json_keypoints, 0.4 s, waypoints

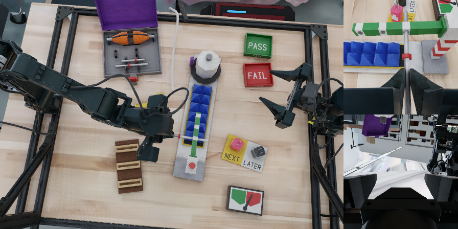R 56 -224 193, 32 95 3, -94 32 -8, 80. L -90 43 121, -5 -67 -74, -100 8 0, 7. Camera -258 27 964, 26 2 -97, 8 -100 0
{"right": {"points": [17.1, -337.9, 189.3, 102.8, -240.5, 197.3, 8.7, -208.2, 189.5]}, "left": {"points": [-83.7, 122.3, 210.8, -103.4, 43.6, 121.4, -77.0, 41.4, 121.4]}}

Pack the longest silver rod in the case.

{"right": {"points": [17.0, -337.8, 189.2, 102.6, -240.4, 197.1, 8.4, -208.2, 189.4]}, "left": {"points": [-80.2, 163.0, 211.9, -96.3, 84.1, 122.4, -76.4, 82.5, 122.3]}}
